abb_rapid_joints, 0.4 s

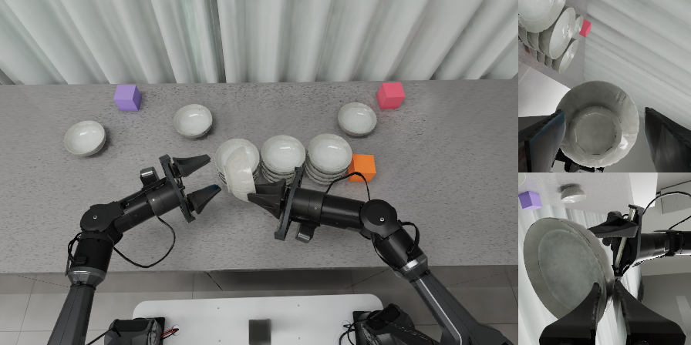R joints 30 68 -61 80 44 107, 234 6 280, 29 94 -18, -93 32 19, 11. L joints -1 66 -53 -90 57 -25, 290 96 259, 53 -84 -12, 46 16 87, 69. Camera 0 5 850, 44 -2 -90, -3 -100 0
T_ROB_R: MoveAbsJ [30.0,67.7,-61.3,79.9,44.4,106.9], vmax, fine, tool0;
T_ROB_R: g_MoveTo 10.7;
T_ROB_L: MoveAbsJ [-1.4,66.2,-52.6,-90.3,57.1,-25.0], vmax, fine, tool0;
T_ROB_L: g_MoveTo 68.7;

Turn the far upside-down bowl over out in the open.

T_ROB_R: MoveAbsJ [36.8,79.3,-73.2,56.2,47.1,101.4], vmax, fine, tool0;
T_ROB_R: g_MoveTo 0.0;
T_ROB_L: MoveAbsJ [10.7,79.2,-67.1,-70.7,60.0,-32.1], vmax, fine, tool0;
T_ROB_L: g_MoveTo 69.5;
